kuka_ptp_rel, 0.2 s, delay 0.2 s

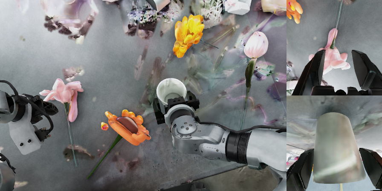R joints -88 -37 97 -5 -65 4 53, 336 -12 57, 65 19 -74, -24 97 3, 68. L joints -86 73 -69 58 54 -92 -18, 271 277 102, 8 -26 -96, -35 90 -27, 41. Camera 149 5 854, 23 6 -97, 5 -100 -6

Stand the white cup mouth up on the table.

R: PTP_REL {A1 0.04, A2 -0.13, A3 -0.06, A4 -0.06, A5 -0.05, A6 -0.03, A7 -0.02}
R: GRIP(27.6)
L: PTP_REL {A1 -3.33, A2 -0.35, A3 -5.77, A4 -1.68, A5 -2.28, A6 -0.01, A7 -0.58}
L: GRIP(39.9)
